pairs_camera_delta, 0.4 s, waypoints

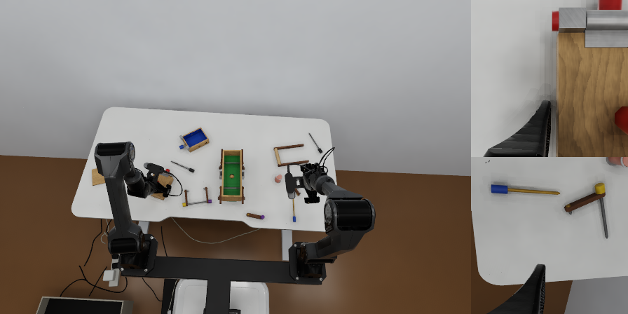R 285 114 1089, 12 25 96, -6 -96 26, 96. L -347 134 1248, 10 13 99, 95 30 -14, 97. Camera 1200, 2 -46 -89

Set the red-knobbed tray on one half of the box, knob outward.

R: rotation rx=+0.0 ry=-0.1 rz=+0.2 grip=+1 | L: position x=+0 y=-7 z=+3 rotation rx=+1.0 ry=-0.1 rz=+0.5 grip=-1
